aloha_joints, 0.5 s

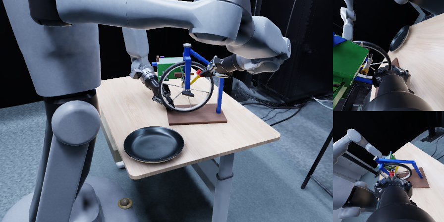R joints 27 50 -81 69 79 -26 -70, 466 -39 221, -31 80 -52, 78 -10 -61, 9. L joints 157 65 -40 -77 7 -34 -67, 393 65 46, 15 -95 -28, -52 16 -84, 14. Camera -24 -905 628, 33 81 -49, 93 -38 -1
[2.746, 1.126, -0.698, -1.338, 0.121, -0.591, -1.165, 0.14, 0.480, 0.875, -1.417, 1.199, 1.371, -0.459, -1.226, 0.09]

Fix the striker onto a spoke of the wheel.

[2.746, 1.126, -0.698, -1.338, 0.121, -0.591, -1.165, 0.00, 0.490, 0.902, -1.471, 1.203, 1.500, -0.510, -1.145, 0.00]
